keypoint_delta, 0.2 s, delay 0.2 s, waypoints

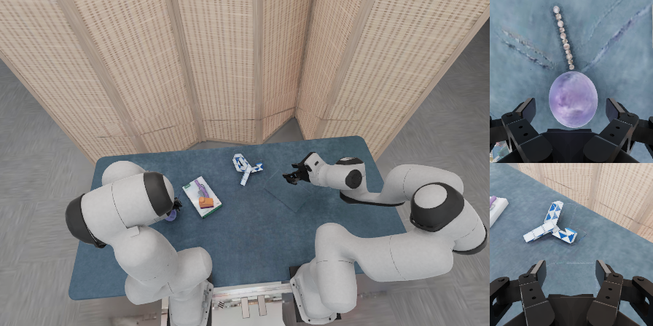R 189 1016 598, -55 67 51, 68 0 73, 60. L -372 1149 446, 1 100 -2, 91 0 42, 85. Camera 1190, -1 85 53, 100 1 0

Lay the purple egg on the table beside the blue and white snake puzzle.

R499499500504501503498501496 L501512505494499501502499506
